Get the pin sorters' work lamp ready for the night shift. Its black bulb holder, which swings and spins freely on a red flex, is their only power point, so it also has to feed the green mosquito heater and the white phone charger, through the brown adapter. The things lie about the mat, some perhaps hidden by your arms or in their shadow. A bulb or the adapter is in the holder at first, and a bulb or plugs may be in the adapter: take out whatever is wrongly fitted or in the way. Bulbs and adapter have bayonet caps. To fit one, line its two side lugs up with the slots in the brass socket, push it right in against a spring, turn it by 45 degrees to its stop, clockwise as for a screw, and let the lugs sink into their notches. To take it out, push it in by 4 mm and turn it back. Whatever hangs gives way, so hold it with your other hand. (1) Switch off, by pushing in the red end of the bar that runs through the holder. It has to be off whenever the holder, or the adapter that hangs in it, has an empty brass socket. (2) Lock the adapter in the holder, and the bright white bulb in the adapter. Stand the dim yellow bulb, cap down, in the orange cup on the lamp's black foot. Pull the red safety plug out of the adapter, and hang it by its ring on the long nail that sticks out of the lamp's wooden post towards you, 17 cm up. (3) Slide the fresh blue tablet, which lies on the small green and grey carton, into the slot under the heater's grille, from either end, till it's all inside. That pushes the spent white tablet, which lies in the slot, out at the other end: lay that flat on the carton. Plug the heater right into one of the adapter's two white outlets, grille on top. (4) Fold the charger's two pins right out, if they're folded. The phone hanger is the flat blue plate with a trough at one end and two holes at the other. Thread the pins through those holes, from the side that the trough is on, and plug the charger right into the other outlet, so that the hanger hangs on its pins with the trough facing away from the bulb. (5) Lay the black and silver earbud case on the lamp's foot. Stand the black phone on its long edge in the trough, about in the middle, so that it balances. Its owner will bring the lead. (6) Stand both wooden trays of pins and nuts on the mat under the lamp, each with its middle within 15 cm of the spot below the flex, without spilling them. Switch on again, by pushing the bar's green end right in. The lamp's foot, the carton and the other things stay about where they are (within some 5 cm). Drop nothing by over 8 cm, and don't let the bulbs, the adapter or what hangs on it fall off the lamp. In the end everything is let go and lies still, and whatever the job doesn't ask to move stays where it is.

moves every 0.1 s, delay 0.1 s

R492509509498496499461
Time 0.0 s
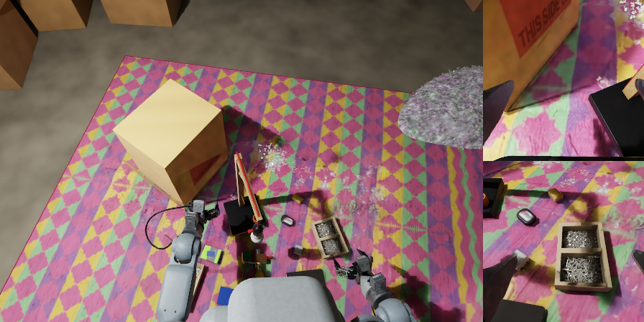C561 R590816318478561576595498530102e621721187 L452816374511559580599497489102e432771224

R483518518497492498461
R481519523497490498470
R481520522497490498489
R481521523497490497500
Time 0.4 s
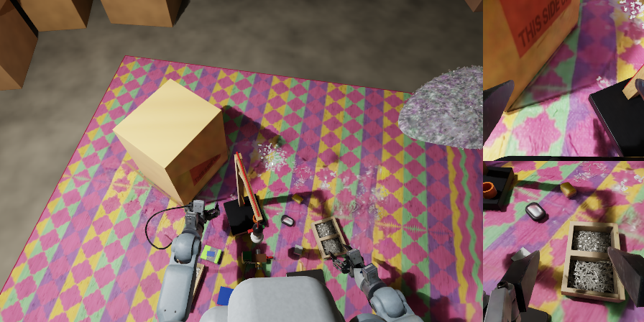C561 R584823325471564571592497540064e624727196 L452816374511559580599497489102e432771224

R481521522497491497500
R481520523497491497500
R481521523497490498500
R482520524497490498500
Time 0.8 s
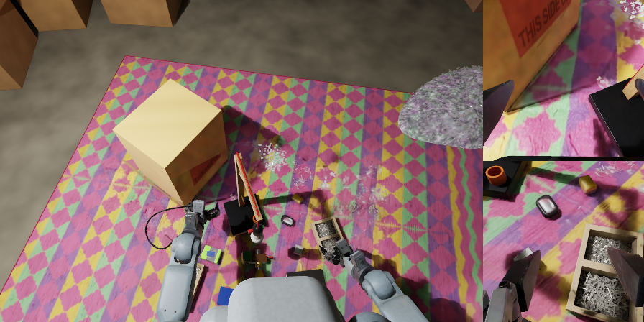C561 R576831333464569563585496553064e627736209 L452816374511559580599497489102e432771224

R483521523496491497500
R482521524496491497500
R481520524497491498500
R482520524497491498500
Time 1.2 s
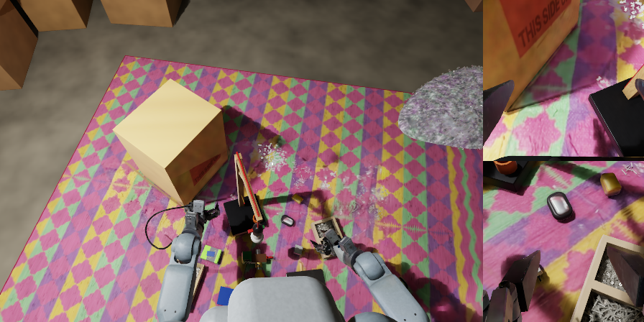C561 R569839341459573554577496564064e626744224 L452816374511559580599497489102e432771224

R482522523497490497500
R482520523497491497500
R482521523496491498500
R482521524496491498500
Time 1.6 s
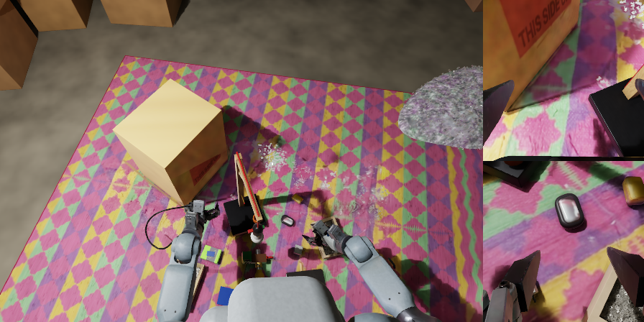C561 R561848350454577544567497574064e622751238 L452816374511559580599497489102e432771224

R485519523497492497500
R490512515499495498500
R492510512499496499500
R493511510498496499500
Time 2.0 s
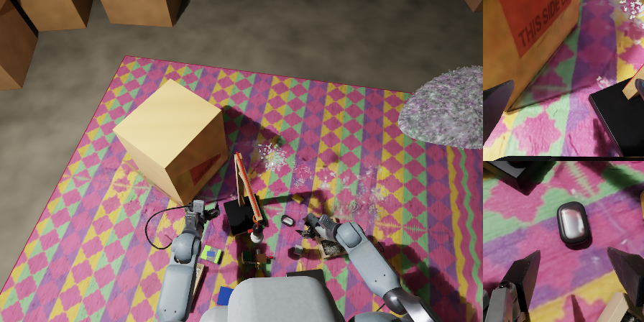C561 R555854357452580537559498581064e616755251 L452816374511559580599497489102e432771224

R492509511498496499500
R494508509499496499500
R495507507499497499500
R496506506
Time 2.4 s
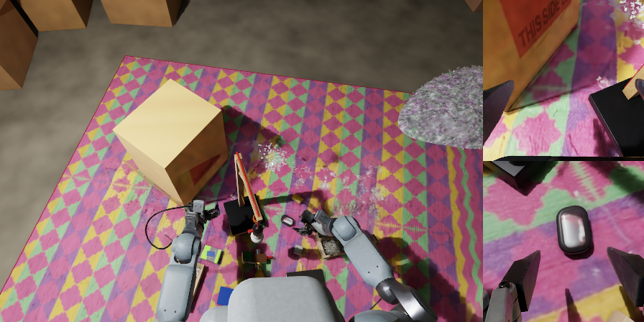C561 R552857360451581532554499584064e613757258 L452816374511559580599497489102e432771224

R496505505499498499500
R497505504
R497504505499498500500
R497504504
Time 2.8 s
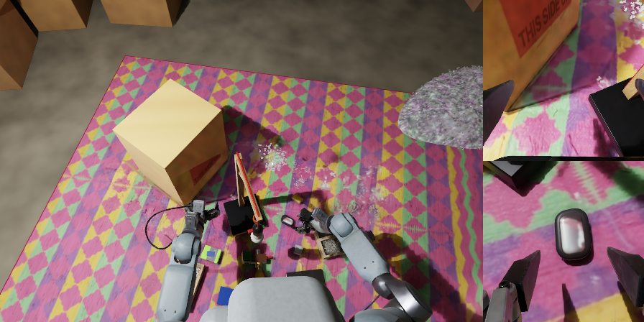C561 R551859362451582530552500585064e611757261 L452816374511559580599497489102e432771224

R498503504
R499502501
hold
hold
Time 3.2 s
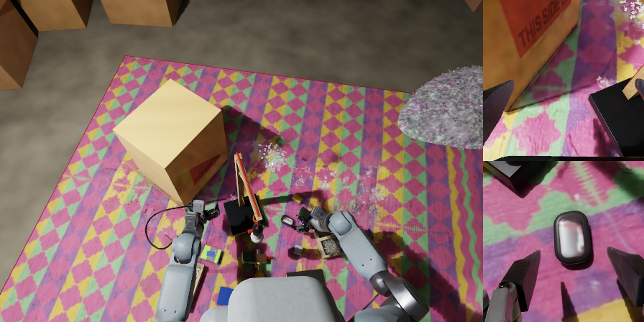C561 R550860363451582529552501586064e609758263 L452816374511559580599497489102e432771224

hold
R495508503
R491515505
R490516505
R497510503
R498508503
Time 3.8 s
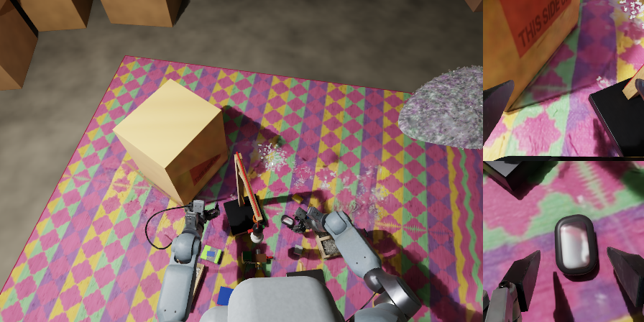C561 R547865364450582529551501586064e605760266 L452816374511559580599497489102e432771224

R497508504500499499500
R495508503
R496506503
R497506502
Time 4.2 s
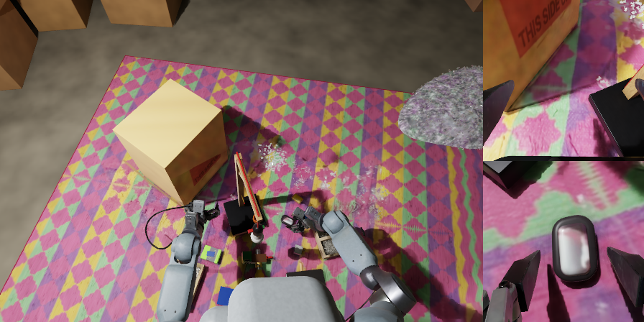C561 R545868366451582529551500586064e603760268 L452816374511559580599497489102e432771224

R497506502
R497506503
R498505502
R499502502
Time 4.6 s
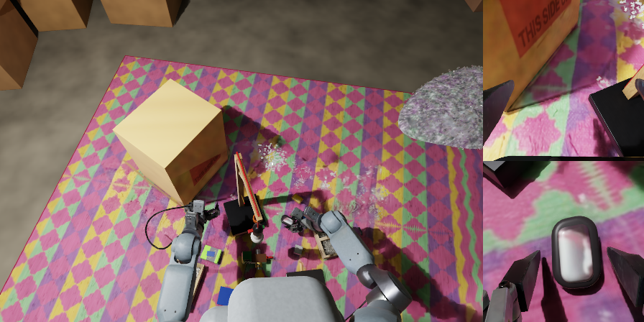C561 R544870366451582528551500586064e601761270 L452816374511559580599497489102e432771224

hold
R500500501500501500460
R499500500500500500460
R499500500500500500460
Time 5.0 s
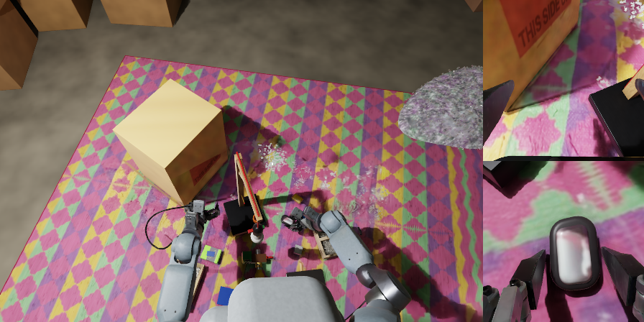C561 R544870367451582529551500586048e600761270 L452816374511559580599497489102e432771224

R499500500500500500460
R499500500500500500460
R499500500500500500460
hold
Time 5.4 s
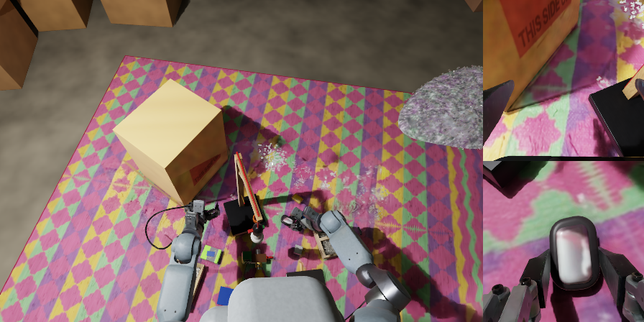C561 R544870367451582529551500586043e601761270 L452816374511559580599497489102e432771224

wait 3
R495479499
R490459499500499500490
R476461499501496501490
R466476497501494502490
R462487493500493501490
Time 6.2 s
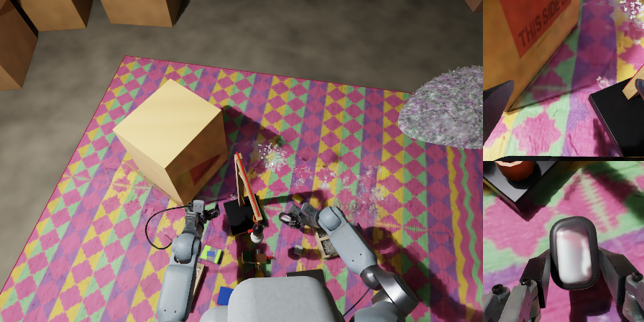C561 R539859366451583527549500587043e604760268 L452816374511559580599497489102e432771224

R464488496501493500490
R463488497501493501490
R463488495500494501490
R464489495500494500490
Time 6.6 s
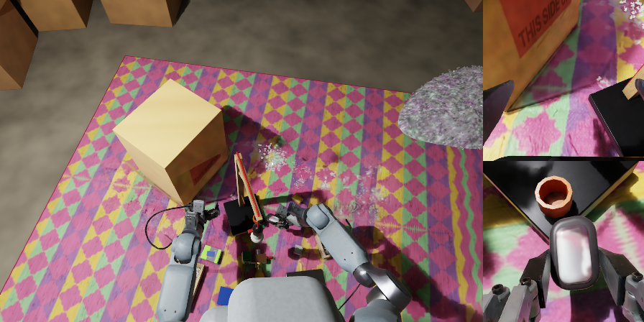C561 R524856364448583522541501591043e600761271 L452816374511559580599497489102e432771224

R463488496501494501490
R464489496501494501490
R464491495500494500490
R463491496500494500490
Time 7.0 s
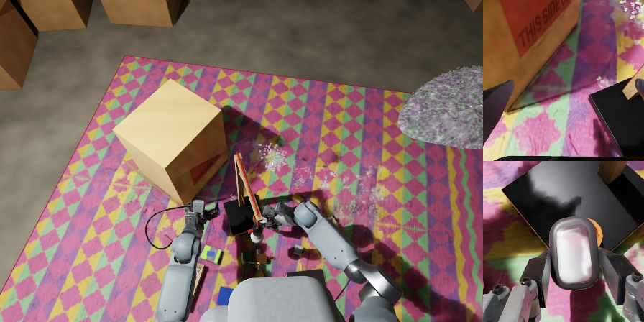C561 R510852362447583519533500594043e595762274 L452816374511559580599497489102e432771224

R463491497500494501490
R465498497500495500490
R466504498500495500490
R466506497500495500490
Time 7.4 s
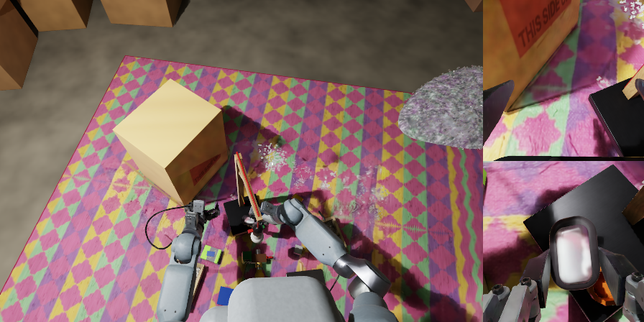C561 R495850360445582514526500597043e588763279 L452816374511559580599497489102e432771224

R478514500
R487519502
R495522502
R496517502
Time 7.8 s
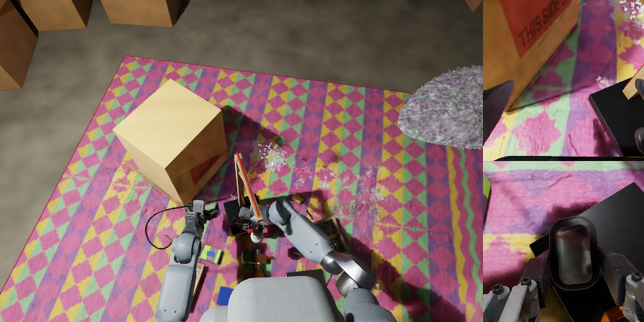C561 R486855360444582513522500597043e579763282 L452816374511559580599497489102e432771224

R496513502
R498509502e497496508
R500508501e500495508
R503508501
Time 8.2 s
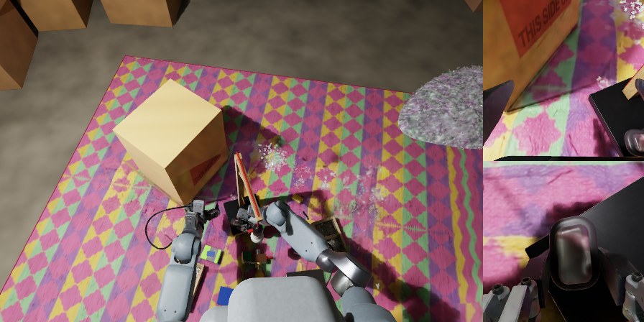C561 R484860361444582513523500597043e576763284 L452816374511559580599497489102e432771224

R503508501
R501507501
R500506501
R501506501
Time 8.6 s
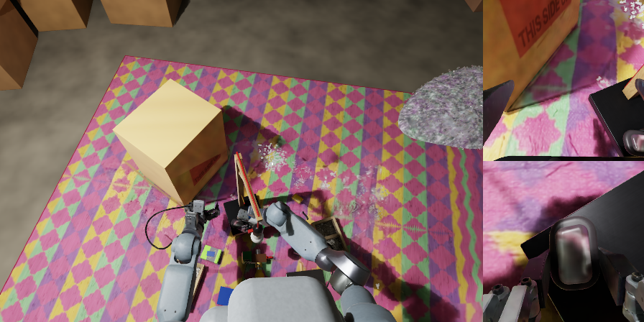C561 R484863361445582512522500597043e575763285 L452816374511559580599497489102e432771224

R501503501
Re502497504
hold
R503501501
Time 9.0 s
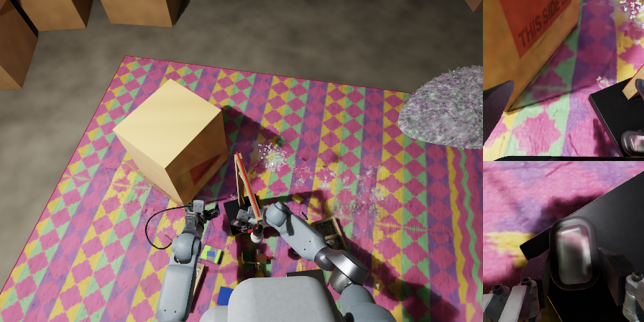C561 R484864361444582512522500597043e575762286 L452816374511559580599497489102e432771224

R502501501
R502500501
R502500501
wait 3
R501500500500500500520
R501500500500500500520
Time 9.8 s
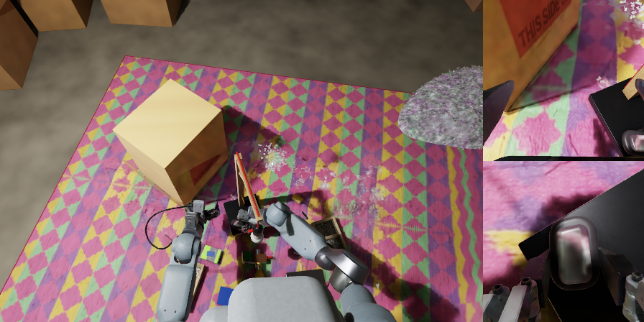C561 R484864361445582512522500597043e575762286 L452816374511559580599497489102e432771224

R501500500500500500518
R500500500500500500506
hold
hold
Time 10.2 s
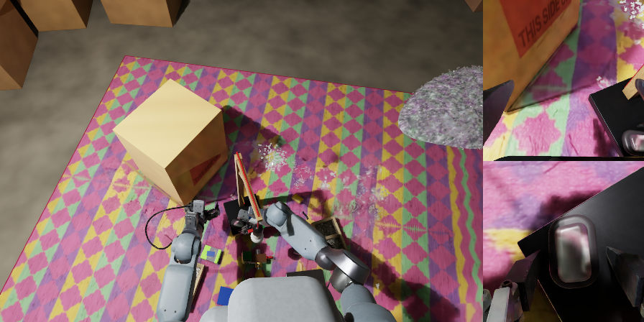C561 R485864361445582513522500597061e576762286 L452816374511559580599497489102e432771224

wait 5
R504490499 L508493489502504499460
R509479498 L515485478505508498460
R512474497 L518483471506510498460
R506481497 L512489479504507498460e478487480
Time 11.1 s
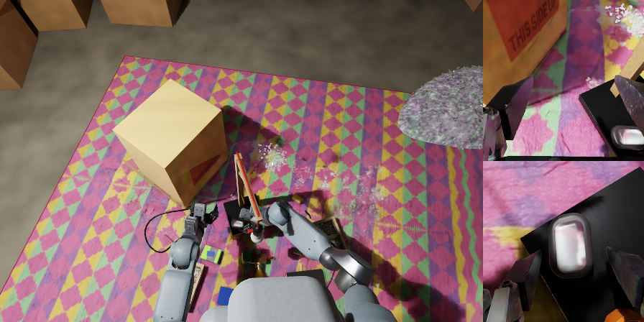C561 R488859361445583513523500597061e580762285 L456813369518555582598496481066e429769219

R508483493501500503518 L512489480504507498460e477486482
R514481489501501504518 L516485476505509499460
R521480488501501503513 L520484470505510498468
R511485492 L513489479503507498481
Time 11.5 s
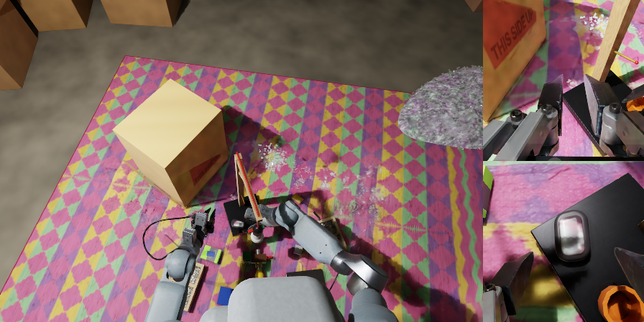C561 R493852358443581514523500597077e589761281 L462807360529549582595495470012e421763210

R512485489501501504500 L511489480503507498495
R519483485502502506500 L515484476506509498500
R528483483502502507500 L518483471506510498500
R516487487501501505500 L512490479503506499500
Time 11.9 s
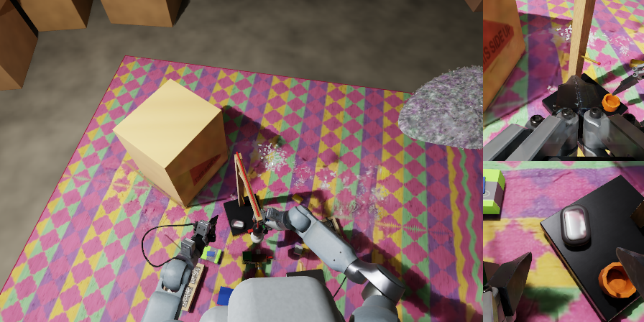C561 R500845354438577517525499597079e599760273 L468801351540542581591494458000e416758203

R516487487502501505500 L511488480504506498500
R518483485502501506500 L516484476505509498500
R528484482502502506500 L517485471505510498500
R517487488502501504500 L512488481504507498500
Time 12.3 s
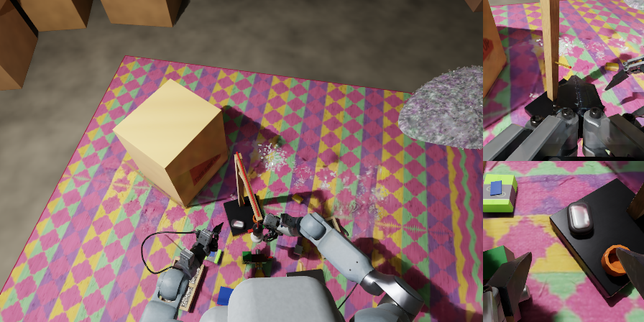C561 R507839349433571520527498596079e609758264 L474795342551535579585495448000e412752197

R516487487502501505500 L512489480503507498500
R517481486502502507500 L515484476505509498500
R526482482502503507500 L518483471506510498500
R517487487502502505500 L512490480504506499500
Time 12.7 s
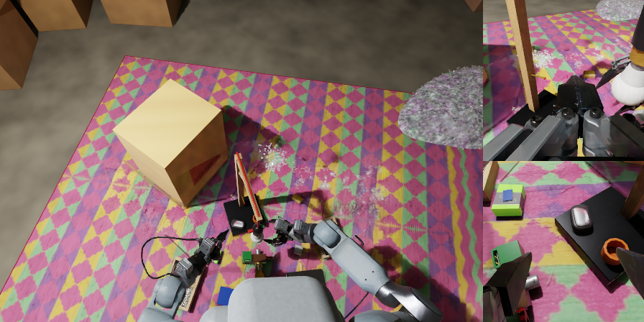C561 R515832344427565524529497596079e617754255 L480789333561528574578496438000e408746193

R514485487502501505500 L512490480503507499500
R514477485503502508500 L516485476505509498500
R520476483503503509500 L518482473506510497500
R513485486502502506500 L513489480503507498500
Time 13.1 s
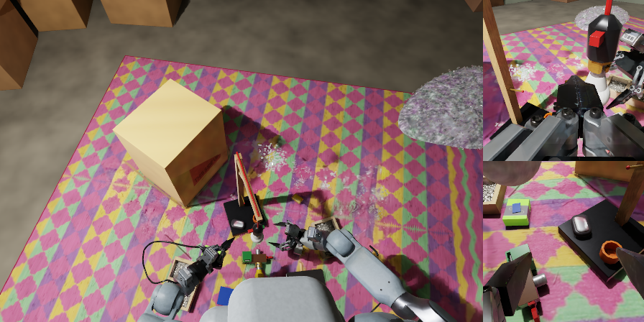C561 R521824338422556529532496595079e624748246 L486783324570521569570498429000e406742191

R509481488503502508500 L516494496502504499500
R507471486504503512500 L523494508502503499500
R510476485503503510500 L524494510502502499500
R502474486503503511500 L512497506
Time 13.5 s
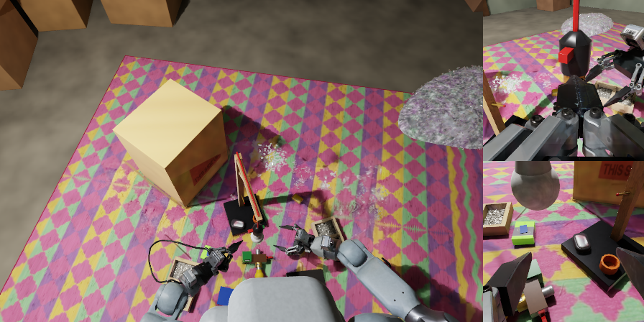C561 R524815334416543534536496593079e629743238 L493781322574518565566500425000e406743192

R496468488504504513500 L504499502
R496476490503503510500
R493476491503502510500
R490470492505503513500
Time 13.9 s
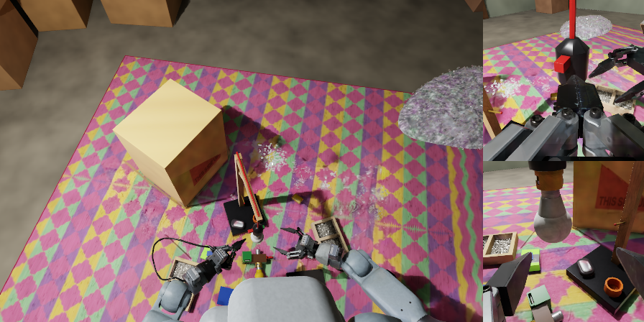C561 R523804330412527540541497591079e631740232 L495780323574517565566500424000e407745193

R491476492504503511500
R488478493503503510500
R484471496504503512500
R484474496503503511500
